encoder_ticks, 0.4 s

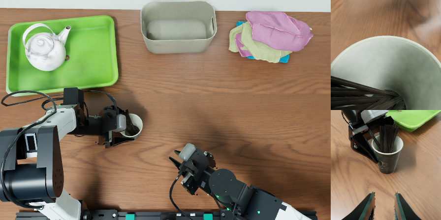R joints 60 42 17 0 9 4, 167 -14 163, 58 70 -41, 77 -64 0, 17. L joints 3 105 46 -32 64 91, 274 121 61, 6 -89 -45, -100 -7 -1, 66. Camera 44 39 904, 33 -3 -94, -1 -100 3
2734,2526,2243,2051,2146,2092,17,2087,3243,2570,1686,2771,3083,66

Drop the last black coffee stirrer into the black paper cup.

2734,2526,2243,2051,2146,2093,18,2087,3243,2570,1687,2769,3083,91
